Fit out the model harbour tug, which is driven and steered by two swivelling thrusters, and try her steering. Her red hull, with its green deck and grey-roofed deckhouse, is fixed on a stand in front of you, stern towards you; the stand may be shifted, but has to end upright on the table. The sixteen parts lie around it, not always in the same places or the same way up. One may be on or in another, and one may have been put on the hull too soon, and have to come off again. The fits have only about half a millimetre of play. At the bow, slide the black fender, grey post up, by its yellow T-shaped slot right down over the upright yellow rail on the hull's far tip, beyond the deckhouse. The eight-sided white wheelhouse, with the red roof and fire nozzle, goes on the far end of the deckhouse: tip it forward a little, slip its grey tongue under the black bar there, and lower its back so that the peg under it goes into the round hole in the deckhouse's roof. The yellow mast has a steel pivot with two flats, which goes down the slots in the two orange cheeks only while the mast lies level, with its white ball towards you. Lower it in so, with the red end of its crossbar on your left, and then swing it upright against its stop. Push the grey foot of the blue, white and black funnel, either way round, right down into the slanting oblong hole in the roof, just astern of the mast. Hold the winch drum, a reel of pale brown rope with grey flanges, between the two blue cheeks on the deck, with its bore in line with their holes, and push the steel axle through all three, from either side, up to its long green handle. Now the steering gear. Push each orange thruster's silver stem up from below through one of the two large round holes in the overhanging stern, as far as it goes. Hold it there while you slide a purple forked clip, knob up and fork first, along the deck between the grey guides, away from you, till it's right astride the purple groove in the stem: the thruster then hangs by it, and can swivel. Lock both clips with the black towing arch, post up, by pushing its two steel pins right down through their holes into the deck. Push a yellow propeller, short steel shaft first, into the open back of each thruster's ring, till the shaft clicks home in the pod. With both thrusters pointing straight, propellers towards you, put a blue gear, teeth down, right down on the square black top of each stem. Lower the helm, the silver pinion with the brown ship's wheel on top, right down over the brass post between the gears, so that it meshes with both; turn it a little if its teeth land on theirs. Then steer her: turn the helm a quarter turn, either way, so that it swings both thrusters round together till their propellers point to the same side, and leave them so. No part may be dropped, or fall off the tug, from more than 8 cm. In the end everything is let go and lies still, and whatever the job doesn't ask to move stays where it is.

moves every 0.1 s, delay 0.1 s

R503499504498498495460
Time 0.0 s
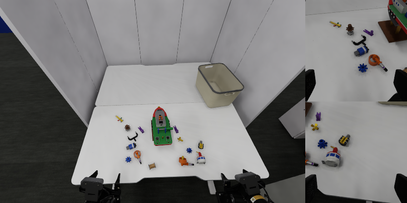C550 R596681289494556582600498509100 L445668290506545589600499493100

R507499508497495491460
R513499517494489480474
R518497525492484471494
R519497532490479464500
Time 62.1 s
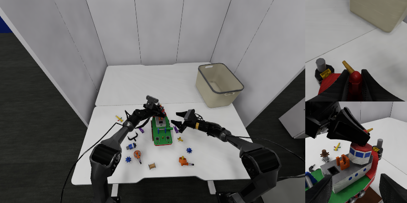C550 R534678368418523553556508583061 L511675392560542568579482441016

L493502501507497501490
L493502500508497502490
L493503499509497502490
L493503499507498504490
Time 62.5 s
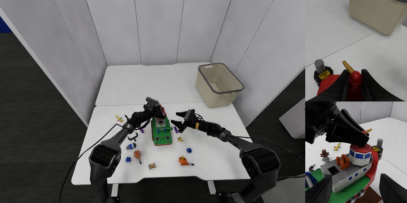C550 R534678368418523553556508583061 L511675391561537570579485440016

L492503501505498504490
L492503502503498504490
L492504502501498503490
L492504502501498503490
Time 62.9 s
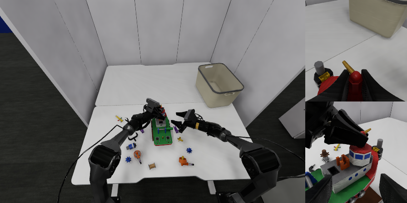C550 R534678368418523553556508583061 L511675390561534572579488439016

L491504503501498503490
L492504502501498503490
L494504501
L494504502
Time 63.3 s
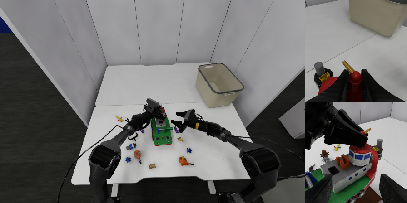C550 R534678368418523553556508583061 L511674390560534572579490439016

L494503502
L495503502
L495503501
L496503501
L496503501
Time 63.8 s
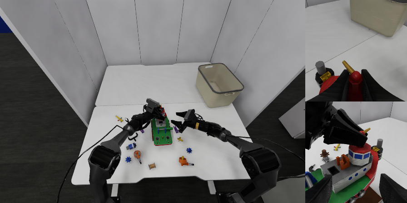C550 R534678368418523553556508583061 L511674390560535572579490440016

L497503502
L497503502
L497502501499499500514
L498502501499499500512
L498502501499500500509
L508497498
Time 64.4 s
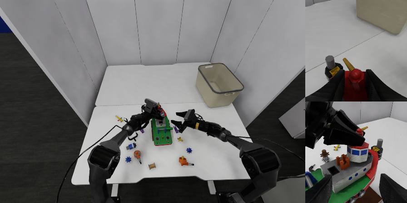C550 R534678368418523553556508583061 L506676391555537575582492443027

L514494495501504497500
L514494495501504497500
L511494496501503497500
L509494497500502497500
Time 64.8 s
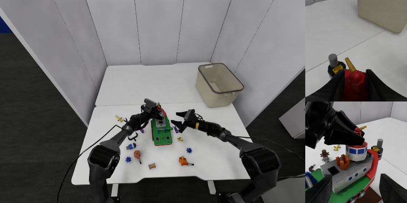C550 R534678368418523553556508583061 L507677391556537574581492443027

L506495498498502500500
L503496501496501502500
L500499502492501505500
L499501501489502507500
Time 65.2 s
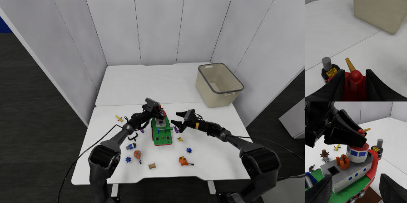C550 R534678368418523553556508583061 L509676391558538572580490441027

L498502501486502509500
L496503501485501510500
L495503502484501511500
L494503503484501511500
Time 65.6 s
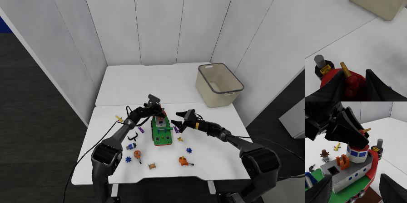C550 R534678368418523553556508583061 L511677391557554562578487439027

L494503502487500509500
L494503501489500508500
L495501502494499505500
L496499502497499503500
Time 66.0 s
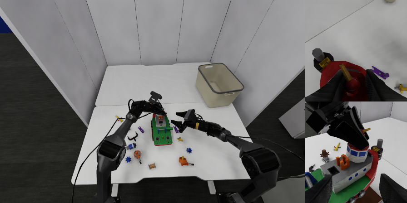C550 R534678368418523553556508583061 L511679391553568551578485439027

L497498503
L498497504
L498497504
L498496503
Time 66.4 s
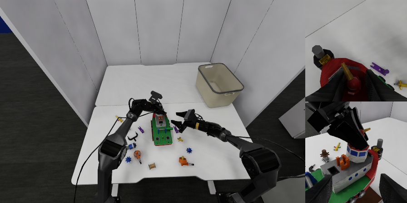C550 R534678368418523553556508583061 L510679391551571549578485439027

L498496503
L499497503
L499497503
L499497502
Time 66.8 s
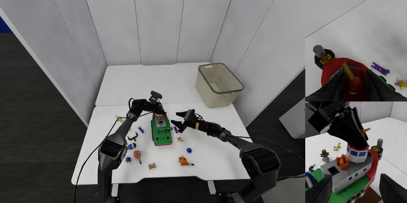C550 R534678368418523553556508583061 L510679391551571549578485440027

L499497502
L499498501
hold
hold
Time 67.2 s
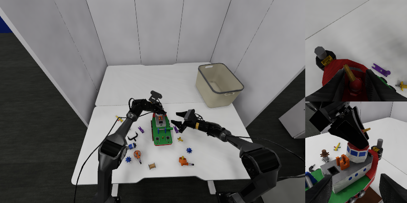C550 R534678368418523553556508583061 L510679392551570550579486440027

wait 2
L500499500500500500473
L500499500500500500473
L500499499500500500484
L500499500500500500484
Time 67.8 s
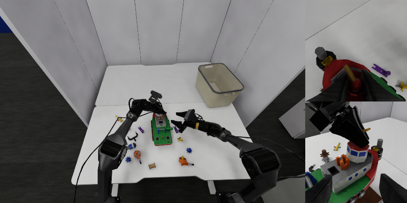C550 R534678368418523553556508583061 L510679392551570550579486440017

L500499500500500500484
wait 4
L500499498
L501499497
L500499497499496500490
L500500498499493500490
L501500498498491500490
L502501499499490500490
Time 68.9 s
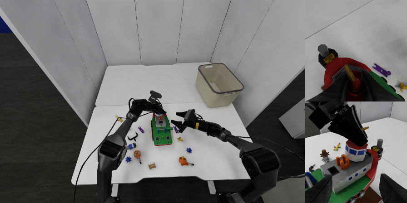C550 R534678368418523553556508583061 L509678392548571552581486444017

L502501500499490500490
L502502500499490500490
L502502500499490500490
L502502500499491499490
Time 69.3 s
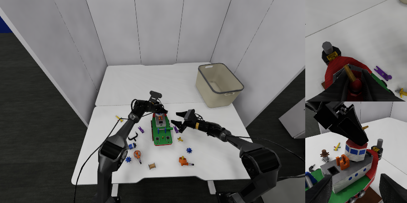C550 R534678368418523553556508583061 L508678392542572556587485454017

L502502500500493499490
L502502500500495500490
L502502500
L503502499
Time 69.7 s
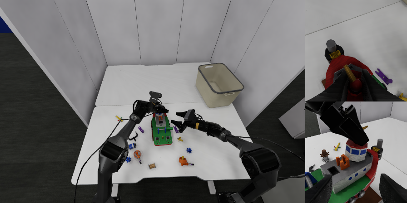C550 R534678368418523553556508583061 L508678392538572559591485461017

L503502499
L504501499
L503501499
L502502500
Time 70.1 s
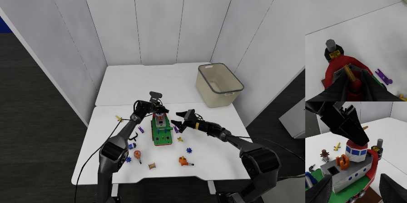C550 R534678368418523553556508583061 L508678392537572559591485462017

hold
hold
hold
hold
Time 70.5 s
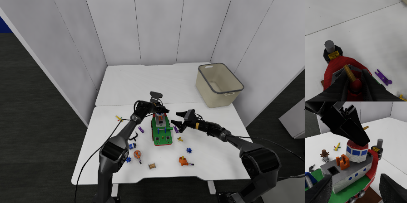C550 R534678368418523553556508583061 L508678392537572559591485461017

L500502500
L500503500
L500503500
L500503501
L500502502
L499502502
L499502503
L499501505
L499501506500499499490
